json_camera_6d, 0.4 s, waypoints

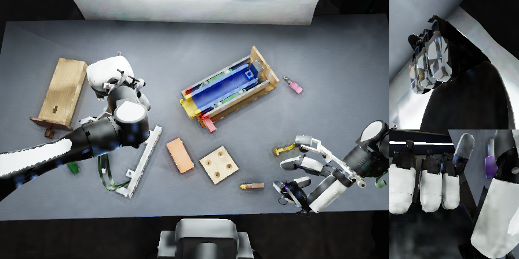R 217 116 809, -43 -4 90, 39 -91 15, 31, tips 38 100 69, 40 45 76, 25 72 4, 39 72 -9, 55 69 -26. L -158 -83 800, 46 -1 89, -50 -83 25, 74, tips 24 -120 73, 30 -23 76, 17 -69 6, 32 -69 -7, 46 -70 -20. Camera 867, -2 -29 -96
{"right": {"position": [0.217, 0.116, 0.809], "rotation": [-0.814, -0.416, -0.405, 0.391, -0.909, 0.145], "gripper": 0.031, "thumb": [0.038, 0.100, 0.069], "index": [0.040, 0.045, 0.076], "middle": [0.025, 0.072, 0.004], "ring": [0.039, 0.072, -0.009], "little": [0.055, 0.069, -0.026]}, "left": {"position": [-0.158, -0.083, 0.800], "rotation": [-0.732, 0.562, 0.385, -0.503, -0.827, 0.250], "gripper": 0.074, "thumb": [0.024, -0.120, 0.073], "index": [0.030, -0.023, 0.076], "middle": [0.017, -0.069, 0.006], "ring": [0.032, -0.069, -0.007], "little": [0.046, -0.070, -0.020]}}

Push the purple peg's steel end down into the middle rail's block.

{"right": {"position": [0.252, 0.140, 0.817], "rotation": [-0.849, -0.327, -0.415, 0.301, -0.945, 0.129], "gripper": 0.030, "thumb": [0.038, 0.100, 0.069], "index": [0.040, 0.046, 0.076], "middle": [0.025, 0.072, 0.004], "ring": [0.039, 0.072, -0.009], "little": [0.054, 0.069, -0.026]}, "left": {"position": [-0.160, -0.084, 0.800], "rotation": [-0.729, 0.567, 0.383, -0.509, -0.824, 0.250], "gripper": 0.079, "thumb": [0.024, -0.119, 0.073], "index": [0.030, -0.023, 0.076], "middle": [0.017, -0.069, 0.006], "ring": [0.032, -0.069, -0.007], "little": [0.046, -0.070, -0.020]}}
